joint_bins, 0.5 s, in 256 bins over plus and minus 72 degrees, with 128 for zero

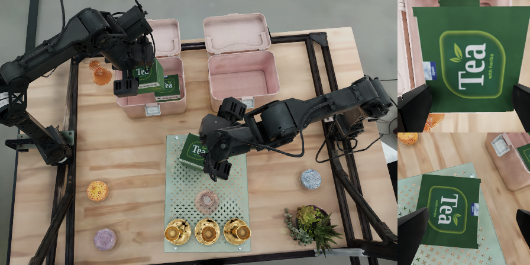R joints 15 106 110 -64 21 30, -55 -14 266, 23 55 -80, 93 -36 2, 79. L joints 31 97 97 -81 1 32, 169 174 221, 7 -15 -99, -100 1 -7, 66. Camera -258 20 1020, 28 -1 -96, -9 -100 -1

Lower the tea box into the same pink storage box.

132 138 141 120 130 137 254 134 128 127 123 126 132 176
